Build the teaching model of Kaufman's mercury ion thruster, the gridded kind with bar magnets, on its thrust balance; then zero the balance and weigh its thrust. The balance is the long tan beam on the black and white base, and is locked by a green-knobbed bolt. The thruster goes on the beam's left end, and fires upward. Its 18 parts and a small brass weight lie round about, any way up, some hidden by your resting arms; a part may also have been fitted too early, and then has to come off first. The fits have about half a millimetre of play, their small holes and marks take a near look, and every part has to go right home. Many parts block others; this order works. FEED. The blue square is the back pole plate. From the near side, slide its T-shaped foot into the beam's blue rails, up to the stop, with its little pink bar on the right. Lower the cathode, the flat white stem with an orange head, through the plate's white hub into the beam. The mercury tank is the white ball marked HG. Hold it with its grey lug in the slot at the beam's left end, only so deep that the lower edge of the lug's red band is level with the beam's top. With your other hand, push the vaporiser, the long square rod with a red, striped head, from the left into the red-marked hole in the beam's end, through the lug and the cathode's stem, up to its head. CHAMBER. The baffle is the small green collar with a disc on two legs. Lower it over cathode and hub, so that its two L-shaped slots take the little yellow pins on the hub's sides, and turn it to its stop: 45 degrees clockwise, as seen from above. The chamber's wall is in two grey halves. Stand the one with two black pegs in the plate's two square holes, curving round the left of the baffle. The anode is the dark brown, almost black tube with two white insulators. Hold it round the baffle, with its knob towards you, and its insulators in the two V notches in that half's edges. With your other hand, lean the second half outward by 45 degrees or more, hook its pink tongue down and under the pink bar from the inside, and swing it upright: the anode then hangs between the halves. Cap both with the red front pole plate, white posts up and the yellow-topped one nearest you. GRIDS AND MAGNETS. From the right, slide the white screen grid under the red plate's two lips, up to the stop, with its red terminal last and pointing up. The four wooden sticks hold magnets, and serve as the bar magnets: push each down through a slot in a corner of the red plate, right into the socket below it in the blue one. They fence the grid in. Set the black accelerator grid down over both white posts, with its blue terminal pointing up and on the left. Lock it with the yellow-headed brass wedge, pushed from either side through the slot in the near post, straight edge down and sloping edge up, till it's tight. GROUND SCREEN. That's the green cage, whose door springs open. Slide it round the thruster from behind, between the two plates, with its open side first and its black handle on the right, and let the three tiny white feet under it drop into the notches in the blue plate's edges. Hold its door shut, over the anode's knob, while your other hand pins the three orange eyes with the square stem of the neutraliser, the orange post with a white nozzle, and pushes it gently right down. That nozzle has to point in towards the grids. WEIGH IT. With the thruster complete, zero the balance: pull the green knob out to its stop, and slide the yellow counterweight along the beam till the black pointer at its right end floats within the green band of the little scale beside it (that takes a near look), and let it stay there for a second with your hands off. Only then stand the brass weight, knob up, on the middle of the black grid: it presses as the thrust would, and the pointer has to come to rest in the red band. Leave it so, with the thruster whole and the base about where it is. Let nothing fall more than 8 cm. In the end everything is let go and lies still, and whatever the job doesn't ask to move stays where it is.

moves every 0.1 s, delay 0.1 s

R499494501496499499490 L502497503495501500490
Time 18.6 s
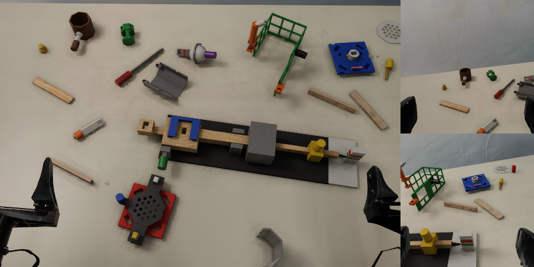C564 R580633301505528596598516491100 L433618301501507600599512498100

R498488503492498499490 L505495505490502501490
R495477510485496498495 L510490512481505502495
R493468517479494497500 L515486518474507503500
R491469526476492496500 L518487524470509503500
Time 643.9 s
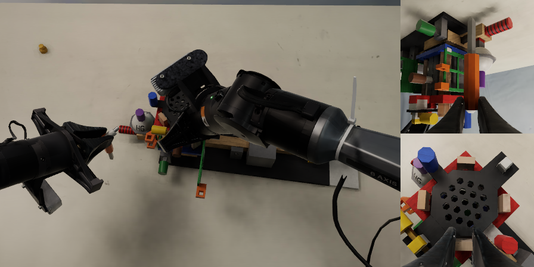C564 R498635325472585545579494561017 L461639318560559554434499575013

R500502500
R500502500
hold
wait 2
R500500500501500500514
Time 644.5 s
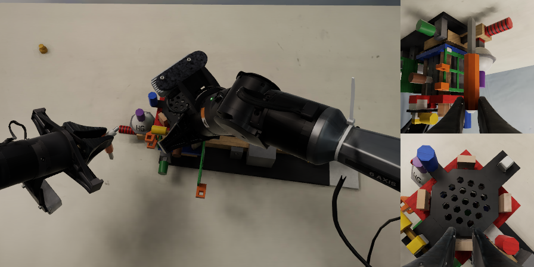C564 R498635325472585545579494561017 L461639318560559554434499575013

R500500500501500500510
hold
hold
hold
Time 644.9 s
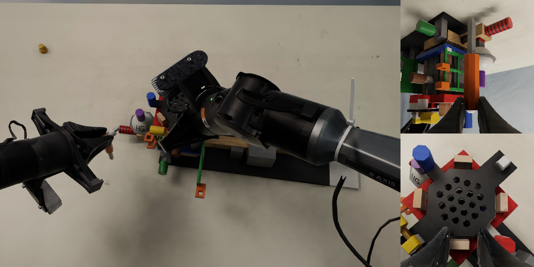C564 R498635326472585545579494561027 L461639318560559554434499575013

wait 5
R500499500
R501497500
R501494500
R502491500
R502488498
R501484497
R501478496
R503474496
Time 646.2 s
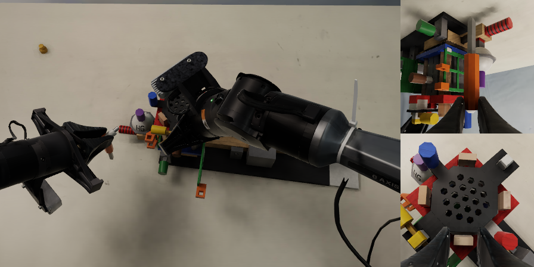C564 R498634324473585545579493561027 L461639318560559554434499575013

R507468492
R509464489
R510462487
R511462486
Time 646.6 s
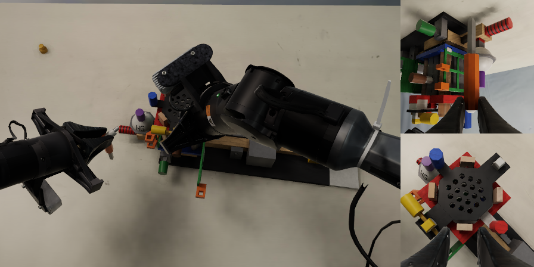C564 R500626321472585545579493561027 L461639318560559554434499575013

R510468488
R508474491
R505482495
R503488498
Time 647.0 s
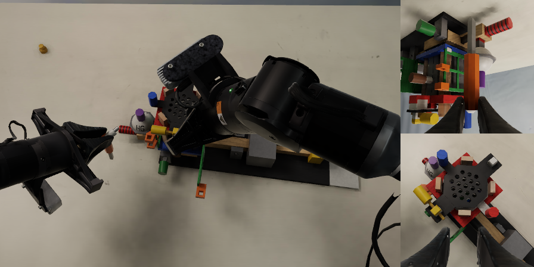C564 R502618318472585545579493561027 L461639318560559554434499575013

R502491500
R502492500
R502492501
R502493501
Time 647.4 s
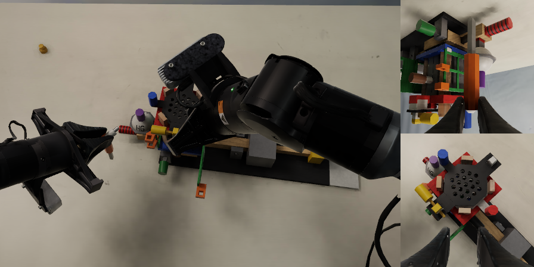C564 R502617317472585545579493561027 L461639318560559554434499575013

R501495501
R501498500
hold
hold
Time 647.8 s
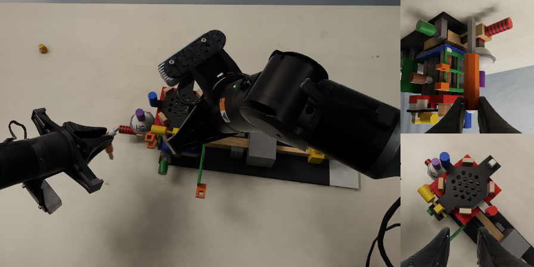C564 R502615317471584545579494561027 L461639318560559554434499575013

hold
hold
R504504502498497498474
R507508504497494497474
R510514505495488495489
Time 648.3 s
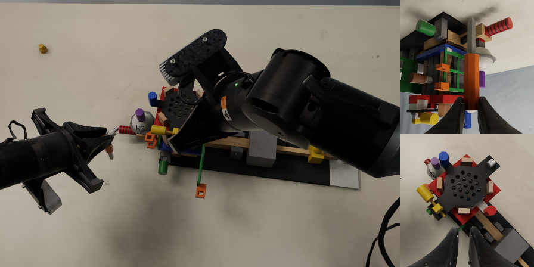C564 R503616317471585544578494563006 L461639318560559554434499575013

R512520504493484494500
R513524504492480494500
R513526503492478495500
R512525504493477498500
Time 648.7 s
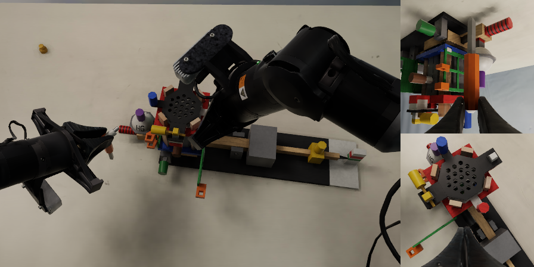C564 R507619320468588534566495575000 L461639318560559554434499575013

R511523504494477500500
R510519505496477502500
R508517506497478504500
R508514508499479507500
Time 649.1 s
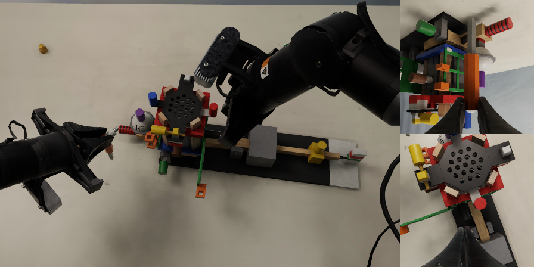C564 R512623322460589521545499589000 L461639318560559554434499575013

R508512510501479508500
R507513511503481509500
R506514512504483510500
R502524509503488508500
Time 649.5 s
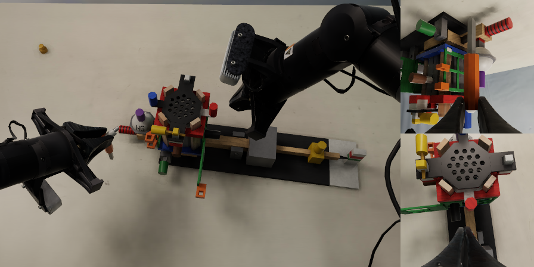C564 R515625327447584513524500597000 L461639318560559554434499575013

R499532508503492505500
R493533506501496503500
R489530504
R489523503
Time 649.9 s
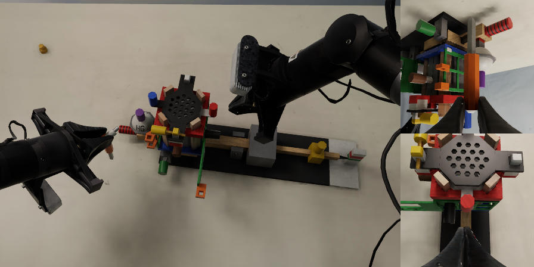C564 R514633329441580510514499599000 L461639318560559554434499575013

R490518502
R493513501
R496510500
R498508499
